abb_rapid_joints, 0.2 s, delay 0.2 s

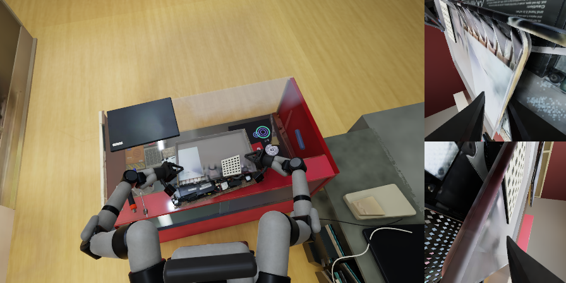R joints -6 32 2 -78 -86 -67 4, 485 -191 27, 43 78 -46, 22 41 89, 25. L joints -15 48 -31 -90 -69 -48 0, 440 132 31, 32 -78 -54, -20 50 -84, 26. Camera -15 -18 1162, 47 -1 -88, -5 -100 -2
T_ROB_R: MoveAbsJ [-5.8,32.4,2.2,-78.5,-86.1,-66.8,4.3], vmax, fine, tool0;
T_ROB_R: g_MoveTo 25.4;
T_ROB_L: MoveAbsJ [-15.2,48.1,-30.6,-89.9,-68.9,-47.5,0.2], vmax, fine, tool0;
T_ROB_L: g_MoveTo 25.9;

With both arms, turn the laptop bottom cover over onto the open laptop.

T_ROB_R: MoveAbsJ [-6.0,32.1,2.0,-78.7,-86.2,-67.1,4.2], vmax, fine, tool0;
T_ROB_R: g_MoveTo 19.6;
T_ROB_L: MoveAbsJ [-14.0,47.4,-29.1,-90.4,-69.3,-48.3,-0.3], vmax, fine, tool0;
T_ROB_L: g_MoveTo 8.5;
